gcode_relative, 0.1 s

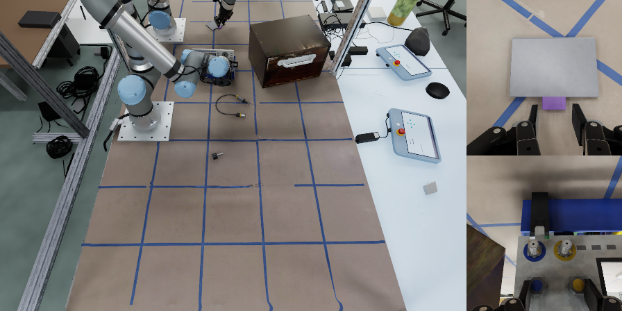R 396 -97 138, 6 81 -58, -100 7 0, 56. L 359 391 38, -28 34 -90, 78 62 0, 38. Camera 436 -1136 1006, 0 49 -87, 100 -1 0

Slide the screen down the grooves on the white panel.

T1 G91 G1 X0.0 Y0.0 Z0.0 A0.0 B0.0 C0.0 S16.1
T2 G91 G1 X0.0 Y0.4 Z-0.7 A0.0 B0.0 C0.0 S37.0
